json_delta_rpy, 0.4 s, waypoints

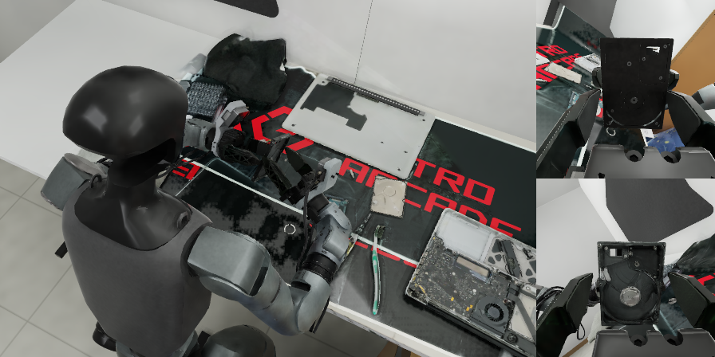R 285 -68 151, 36 87 33, 82 -12 -56, 82. L 280 -44 139, -3 -99 16, -83 11 55, 70. Camera -205 -305 864, 50 26 -82, 47 -88 0

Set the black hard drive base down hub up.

{"right": {"position": {"x": 0.0, "y": 1.6, "z": -1.4}, "rotation": {"roll": -0.4, "pitch": 0.4, "yaw": 0.0}, "grip": 0.90}, "left": {"position": {"x": -0.5, "y": 0.2, "z": 0.0}, "rotation": {"roll": 0.7, "pitch": -0.2, "yaw": -0.2}, "grip": 0.72}}
